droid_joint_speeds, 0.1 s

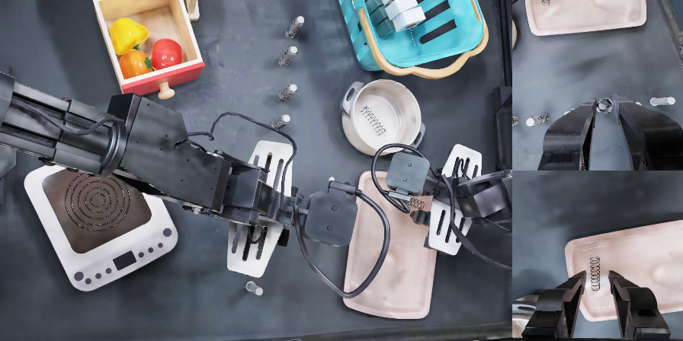R joints 21 -1 44 1 47 42, -104 -216 31, 0 -1 -100, -93 37 0, 29. L joints -15 4 30 -2 18 2, -126 25 111, -17 -59 -79, -96 27 0, 13. Camera -120 202 715, 10 -22 -97, -3 -97 22

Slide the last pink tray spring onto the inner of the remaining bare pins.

[-0.01, 0.03, 0.03, 0.00, -0.07, -0.01, 0.50, 0.00, 0.02, 0.02, 0.00, -0.03, -0.01, 1.00]
